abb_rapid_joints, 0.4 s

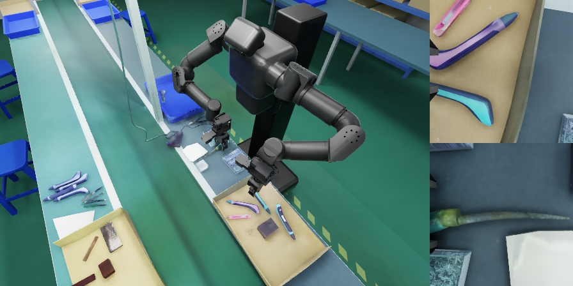R joints -52 -26 112 -116 -129 -10 -76, 162 -3 18, -1 0 -100, 8 -100 0, 52. L joints -114 99 -149 -141 -2 55 -51, 229 375 122, 0 0 -100, -98 -19 0, 31. Camera 679 704 1125, -35 -52 -78, -84 55 1
T_ROB_R: MoveAbsJ [-52.1,-26.2,111.7,-115.6,-128.7,-9.6,-75.8], vmax, fine, tool0;
T_ROB_R: g_MoveTo 52.1;
T_ROB_L: MoveAbsJ [-114.0,98.7,-149.2,-140.6,-1.6,55.0,-51.3], vmax, fine, tool0;
T_ROB_L: g_MoveTo 30.8;

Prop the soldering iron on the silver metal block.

T_ROB_R: MoveAbsJ [-54.2,-26.8,113.7,-115.9,-129.2,-8.4,-74.1], vmax, fine, tool0;
T_ROB_R: g_MoveTo 10.2;
T_ROB_L: g_MoveTo 31.9;
